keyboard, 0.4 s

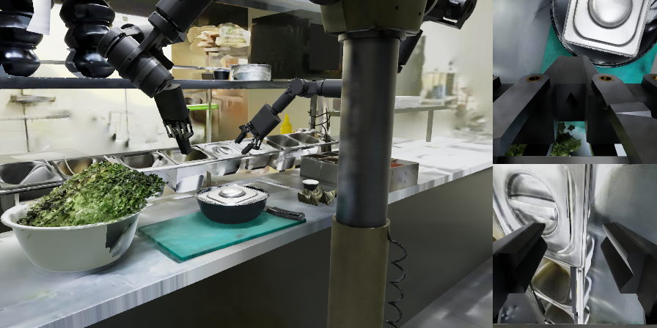R -20 241 1593, -62 72 32, 47 67 -58, 46. L -185 185 1179, 21 93 31, 83 1 -56, 0. Camera 444, 0 19 98, 100 0 0

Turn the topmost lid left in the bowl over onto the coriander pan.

R> d43 r68 s46 z31
